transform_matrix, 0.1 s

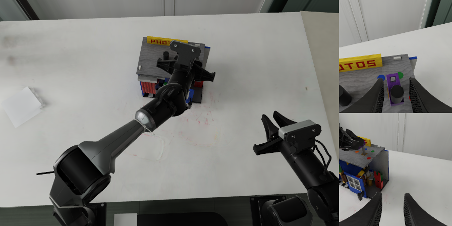R 223 -231 304, 89 25 -38, 27 -96 -1, 25. L 437 -43 249, 82 -27 -51, -32 -95 0, 29. Camera 4 38 957, 35 -2 -94, -3 -100 1
right matrix: 0.366 0.272 0.890 0.223 0.097 -0.962 0.254 -0.231 0.926 -0.006 -0.378 0.304; gripper: 0.025
left matrix: 0.483 -0.315 0.817 0.437 -0.159 -0.949 -0.272 -0.043 0.861 0.001 -0.508 0.249; gripper: 0.029

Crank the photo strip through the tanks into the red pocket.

right matrix: 0.365 0.272 0.890 0.223 0.097 -0.962 0.254 -0.231 0.926 -0.006 -0.378 0.305
left matrix: 0.469 -0.331 0.819 0.436 -0.169 -0.944 -0.285 -0.042 0.867 -0.004 -0.499 0.249
